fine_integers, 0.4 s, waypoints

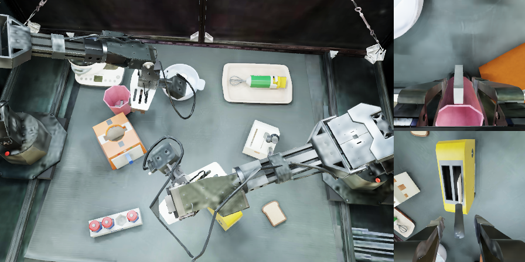R -133 -36 166, 33 -14 -93, -59 74 -32, 36. L 139 165 80, 1 21 -98, -100 0 -1, 34. Camera -305 -25 877, 41 1 -91, 7 -100 2
-13289,-3574,16559,-9808,26834,-3634,3635,13945,16509,8019,-21091,21076,2130,3364

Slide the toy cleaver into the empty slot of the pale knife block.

-13285,-3564,16544,-9808,26835,-3629,0,13945,16508,8018,-21102,21077,2109,3354
